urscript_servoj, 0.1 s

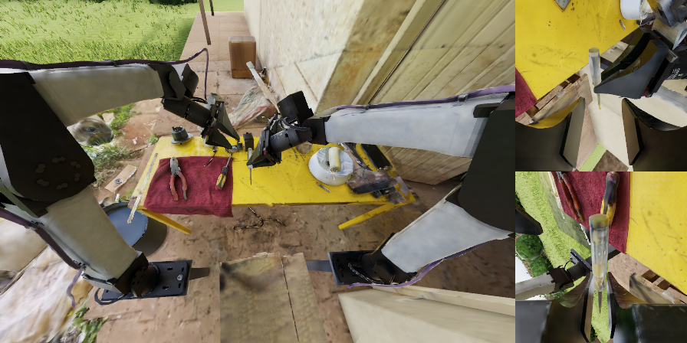R joints 32 105 71 -17 -37 52, 302 21 132, 12 77 -63, -6 -63 -78, 14. L joints -14 114 96 -55 50 -23, 355 81 182, 0 -79 -61, 2 -61 79, 43. Camera 18 24 515, 54 -5 -84, -5 -100 2
servoj([0.5535, 1.8397, 1.2349, -0.2904, -0.6385, 0.9002]) # right
rq_move(213) # right
servoj([-0.2372, 1.9924, 1.6826, -0.9669, 0.8779, -0.3960]) # left
rq_move(130) # left

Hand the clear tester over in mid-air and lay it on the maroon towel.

servoj([0.5518, 1.7916, 1.2221, -0.2654, -0.6480, 0.8886]) # right
rq_move(255) # right
servoj([-0.2412, 1.9870, 1.6840, -0.9440, 0.8914, -0.4084]) # left
rq_move(132) # left
